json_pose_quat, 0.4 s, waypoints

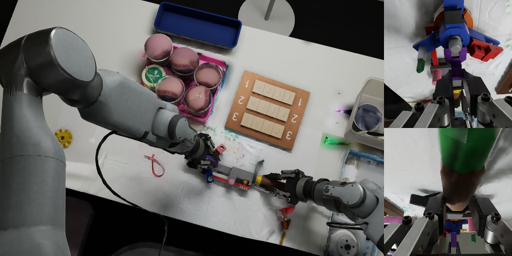R 335 -112 17, 4 71 -71, -100 5 0, 28. L 343 27 71, -3 -50 -86, 100 -6 0, 11. Camera 142 42 1317, 22 6 -97, 26 -97 0
{"right": {"position": [0.335, -0.112, 0.017], "rotation": [0.279, -0.636, 0.670, 0.262], "gripper": 0.028}, "left": {"position": [0.343, 0.027, 0.071], "rotation": [0.179, 0.702, 0.662, -0.190], "gripper": 0.011}}

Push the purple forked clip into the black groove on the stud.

{"right": {"gripper": 0.000}, "left": {"position": [0.343, 0.039, 0.070], "gripper": 0.000}}
